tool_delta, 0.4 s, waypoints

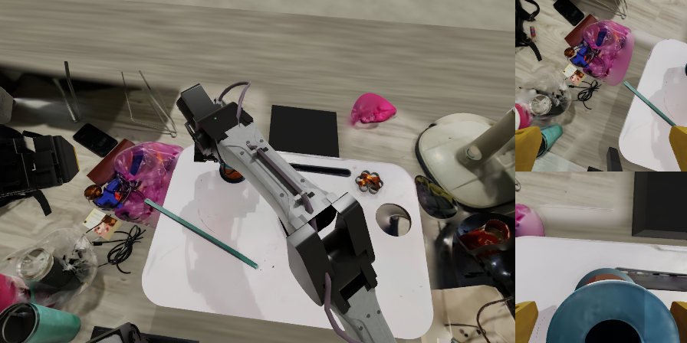R -62 627 354, 3 92 39, 100 -1 -4, 93. L -321 384 190, -9 89 45, 98 -1 21, 94. Camera 696, 0 90 43, 100 0 0

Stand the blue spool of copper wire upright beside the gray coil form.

R494505510501499501501 L500500500500500500500
